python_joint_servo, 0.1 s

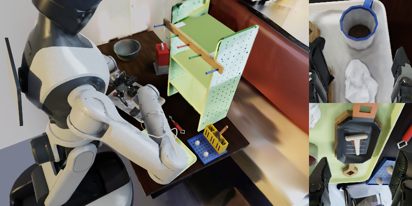R joints -27 -40 4 -128 -47 -31 87, 289 -154 104, 20 -4 -98, 91 37 17, 77. L joints 98 -46 -64 -114 71 -35 -17, 263 89 71, 26 -77 -58, -95 -33 0, 77. Camera -40 -735 1077, 31 57 -76, 88 -47 0
right.servo_j([-0.473, -0.698, 0.070, -2.226, -0.823, -0.544, 1.518])
right.gripper.move(0.077)
left.servo_j([1.709, -0.799, -1.116, -1.985, 1.239, -0.608, -0.290])
left.gripper.move(0.077)

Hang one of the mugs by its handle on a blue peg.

right.servo_j([-0.432, -0.626, 0.032, -2.260, -0.777, -0.507, 1.487])
right.gripper.move(0.078)
left.gripper.move(0.078)
